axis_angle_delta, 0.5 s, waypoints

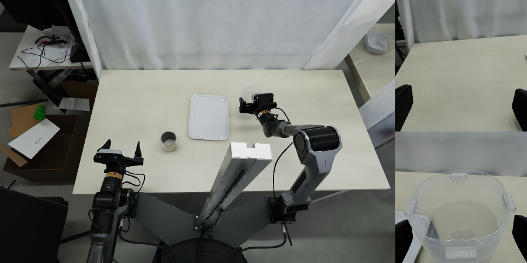R 457 -209 138, 90 19 -39, 20 -98 -1, 99. L 181 305 200, 96 4 -27, 1 -99 -11, 100. Camera -132 39 928, 46 -1 -89, 3 -100 2

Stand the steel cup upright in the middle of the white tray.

right position: -15.8 -4.3 9.5; rotation: -0.19 -0.83 -0.52 4.3; gripper: 10.0
left position: 4.4 -8.9 -5.9; rotation: -0.01 0.84 -0.55 33.6
